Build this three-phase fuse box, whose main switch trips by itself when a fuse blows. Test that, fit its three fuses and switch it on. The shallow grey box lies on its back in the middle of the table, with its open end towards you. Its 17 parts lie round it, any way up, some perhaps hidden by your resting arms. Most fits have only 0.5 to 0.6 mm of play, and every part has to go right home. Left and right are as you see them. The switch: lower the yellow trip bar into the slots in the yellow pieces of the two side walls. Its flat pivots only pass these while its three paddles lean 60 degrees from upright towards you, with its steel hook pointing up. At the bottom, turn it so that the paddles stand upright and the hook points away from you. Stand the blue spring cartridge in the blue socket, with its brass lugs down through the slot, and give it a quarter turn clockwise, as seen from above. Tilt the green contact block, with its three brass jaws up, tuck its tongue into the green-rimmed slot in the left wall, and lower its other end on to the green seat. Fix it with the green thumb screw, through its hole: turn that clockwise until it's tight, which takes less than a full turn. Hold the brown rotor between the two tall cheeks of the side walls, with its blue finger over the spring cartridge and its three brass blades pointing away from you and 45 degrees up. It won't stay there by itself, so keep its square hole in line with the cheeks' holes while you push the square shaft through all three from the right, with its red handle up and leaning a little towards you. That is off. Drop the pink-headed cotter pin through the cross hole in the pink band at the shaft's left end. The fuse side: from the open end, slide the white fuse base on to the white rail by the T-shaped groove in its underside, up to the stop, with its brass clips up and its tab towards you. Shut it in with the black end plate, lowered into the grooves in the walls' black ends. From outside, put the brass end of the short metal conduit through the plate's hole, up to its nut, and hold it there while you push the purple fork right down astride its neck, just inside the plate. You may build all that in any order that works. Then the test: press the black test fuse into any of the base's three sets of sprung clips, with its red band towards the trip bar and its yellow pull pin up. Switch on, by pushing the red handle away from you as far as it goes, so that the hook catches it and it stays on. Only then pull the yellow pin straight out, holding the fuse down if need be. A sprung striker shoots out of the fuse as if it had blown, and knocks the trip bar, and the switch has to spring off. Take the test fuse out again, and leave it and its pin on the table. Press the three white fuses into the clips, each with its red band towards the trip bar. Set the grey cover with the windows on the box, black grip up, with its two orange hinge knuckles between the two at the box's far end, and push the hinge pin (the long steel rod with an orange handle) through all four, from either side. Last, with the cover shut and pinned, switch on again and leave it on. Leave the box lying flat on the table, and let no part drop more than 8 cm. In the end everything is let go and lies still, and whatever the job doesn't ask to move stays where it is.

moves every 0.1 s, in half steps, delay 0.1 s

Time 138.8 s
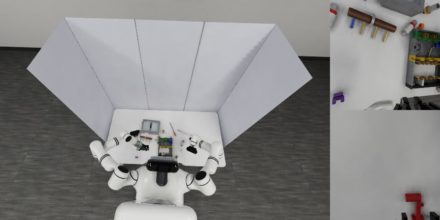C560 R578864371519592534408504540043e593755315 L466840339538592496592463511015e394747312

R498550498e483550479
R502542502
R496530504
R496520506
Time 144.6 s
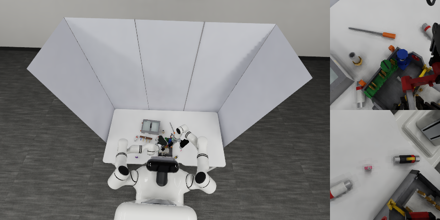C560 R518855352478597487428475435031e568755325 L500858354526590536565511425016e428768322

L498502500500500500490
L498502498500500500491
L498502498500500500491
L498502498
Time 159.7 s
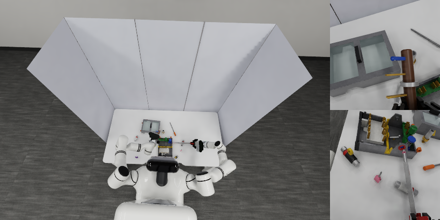C560 R571858361450581531502466594015e606765290 L485855369513585552591510461021e428760328

R496502498 L543486489502578534490
R496502498 L542480491504578534490e525460523
R496502498 L540474494506576530490e517468515
L537474490504570526490
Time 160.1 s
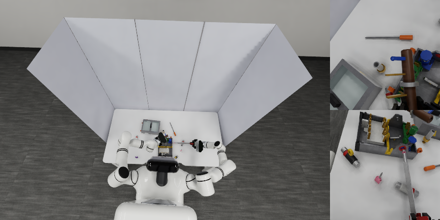C560 R570858361450581531502466594015e606766289 L494853366519588544547531417021e434752333

L530486492505558520490
L528496496505546516490e510496501
L512522499503528510490e499532490
L510542497500510502490
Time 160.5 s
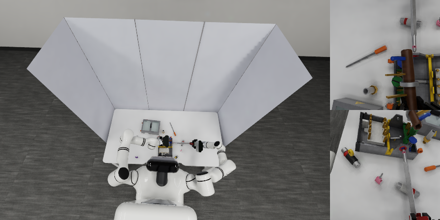C560 R570858361450581531502466594015e606766289 L500851365523590538505538408021e437747334

L500542498
L504532498e493546480
L500516500e489536485
L498506498
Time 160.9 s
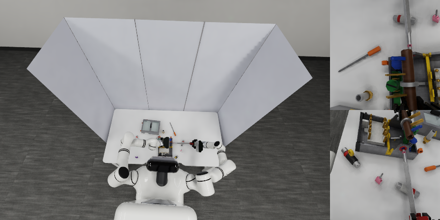C560 R570858361450581531502466594015e606766289 L501858364523590537501538408021e437755332

hold
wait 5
L498502500498502500490
L498502500494502502490
L496508500
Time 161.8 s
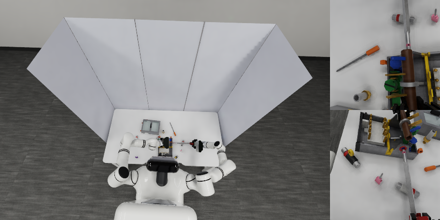C560 R570858361450581531502466594015e606766290 L501859364523590536501537407021e436756331

L498514502e489534483
L496516498e483542477
L492514494
L496514498
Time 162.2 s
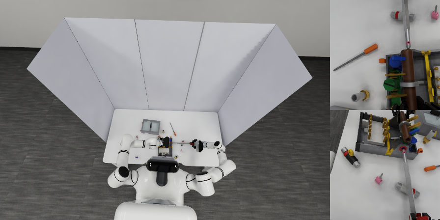C560 R570858361450581531502466594015e606766290 L500861364523591535500536407021e435760329

L500514500500500502490
L500516498500500506490
L500518496500500508490e517524487
L500516498500500506490e511526485
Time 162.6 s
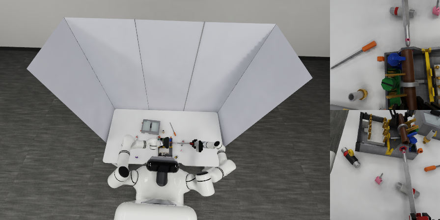C560 R570858361450581531502466594015e606766290 L500864365520591535500536407021e437762328

L500516496
L500512498498500504490
L500510498
L500504498
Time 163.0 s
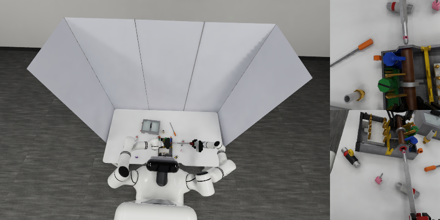C560 R570858361450581531502466594015e606766290 L500866364517592535499536407021e439765326

hold
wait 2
L500502498502500500490
hold
R496500500
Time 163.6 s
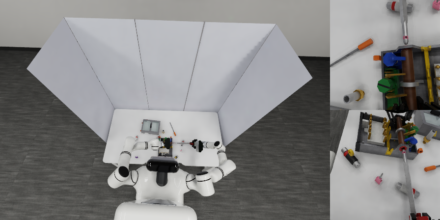C560 R570858361450581531502466594015e606766290 L500867364517592535499536407021e440766326

R492502498
R490502499 Le494512492
R490502499 Le491512490
R490500499
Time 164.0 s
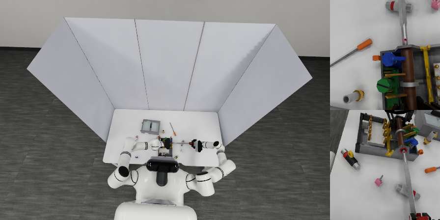C560 R568858361450581531502466594015e606766289 L500867364517592536498536407021e439766325

R488500499
R492500498
R494500498
R496502498
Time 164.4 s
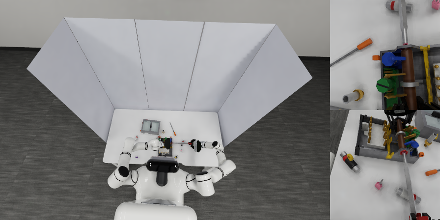C560 R566858361450581530502466594015e606766289 L500867364517592536499536407021e439767325

hold
hold
hold
R492500498
R482502499
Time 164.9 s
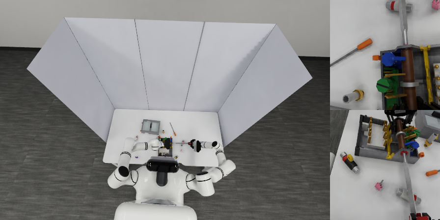C560 R565859361450581531502466594015e606766289 L500867364517592536499536407021e439767325

R472500500
R460498498
R468498500
R474498502
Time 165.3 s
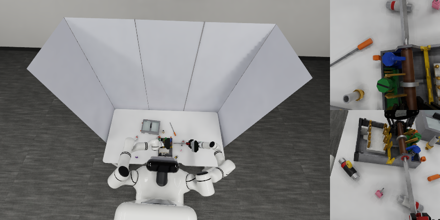C560 R560859361450581531503466594015e606766289 L500867364517592536499536407021e439767325

R476498501
R476498501
R470498502
R464498502
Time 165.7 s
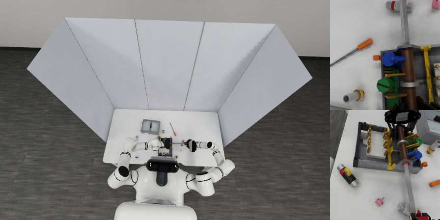C560 R556859361450581531503466594015e605767290 L500867364517592536499537407021e439767325

R454498501
R446498501
R442498501
R442498501
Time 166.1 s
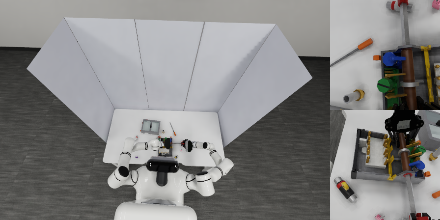C560 R547859361451581531503466594015e604767291 L500867364517592536499537407021e439767325

R446498501
R446496501e483514509
R454496499e482514505
R500500500500500500490
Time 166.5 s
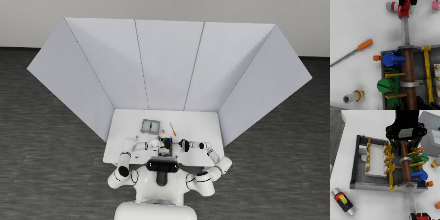C560 R541859361451582531503466594015e603767293 L500867364517592536499536407021e439767325

R500500500500500500490
R504502504
R504500504
R504500504
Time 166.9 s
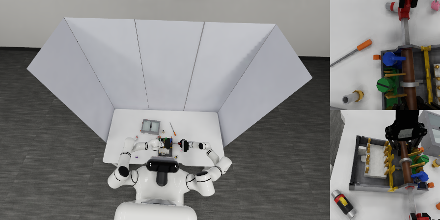C560 R541859361452582530503467594014e603767293 L500867364517592535499536407021e439767325

R504500504
R504500504
R504500504
R504500504
R504500504
R504500504
R504500502
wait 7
R500498502
R498498500502502498490
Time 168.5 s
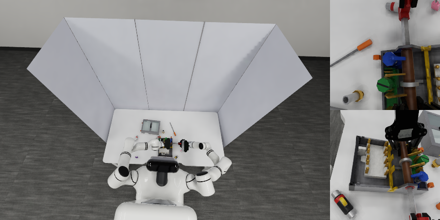C560 R541859361451582531504467594014e603767293 L500867364517592536499536407021e439767325

R496498500
R496496500
R494498498
R492498498
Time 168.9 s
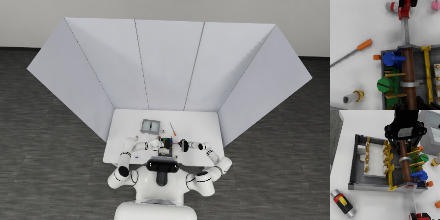C560 R541859361453582532504466594014e603767293 L500867364517592536499536407021e439767325

R492500498
R490500499
R490498501
R490498501
R488498499
R488498497
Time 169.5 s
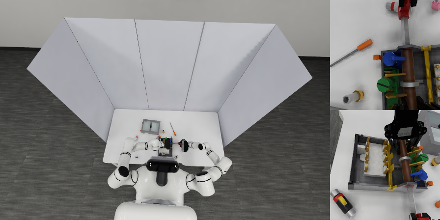C560 R541859361453582532504466594014e603767293 L500867364517592536499536407021e439767325

R488498499
R486500499
R486500499
R486498499
R484498497
R484496497
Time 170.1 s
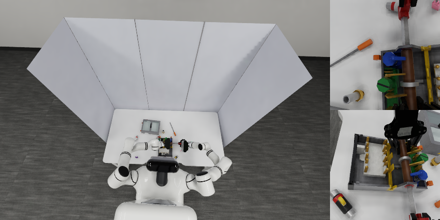C560 R541859361454583532504466594014e603767293 L500867364517592536499536407021e439767325

R484496497
R482498497
R480498497
R478498497
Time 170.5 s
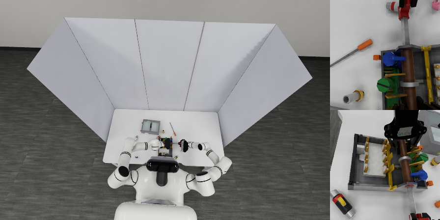C560 R541859361454583532504466594014e603767293 L500867364517592536499536407021e439767325

R480498497
R480496497
R480496497
R480496497
R480496497
R480496497
R480498497
R480498497
R480496497
R482496497
R482496497
R480498497
R480498497
R484496495
R488496495
R488498497
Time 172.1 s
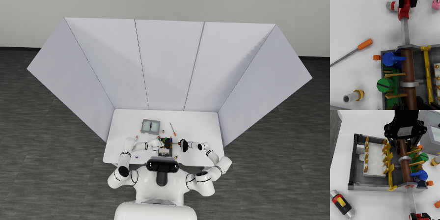C560 R541859361454583532504466594014e603767293 L500867364517592536499537407021e439767325

R488498497
R488496497
R488496497
R488498495
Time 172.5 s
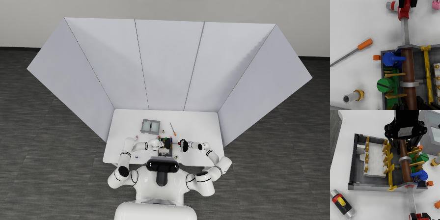C560 R541859361454582532504466594014e603767293 L500867364517592536499537407021e439767325

R488498495
R488498497
R490498497
R490498497
R494498496
R496498498
hold
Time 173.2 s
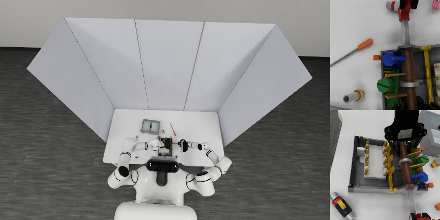C560 R540859361453582532504466594014e603767293 L500867364517592536499537407021e439767325

hold
R498500500
R498498504
R498498502
R498496502
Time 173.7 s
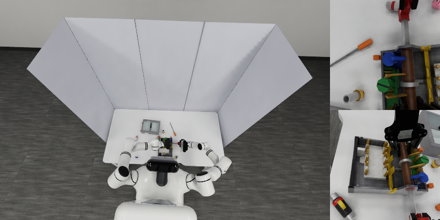C560 R540859361453582532504466594014e603767294 L500867364517592536499537407021e439767325

R498498502
R498500500
R500500502
R500502504
R500500504
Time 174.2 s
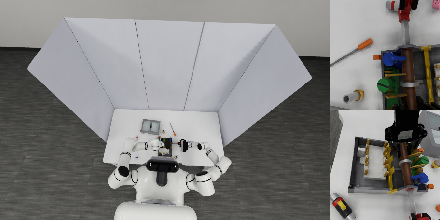C560 R539859361452582531504466594014e603767294 L500867364517592536499536407021e439767325

R502498504
R504498504
R504498502
R502498502
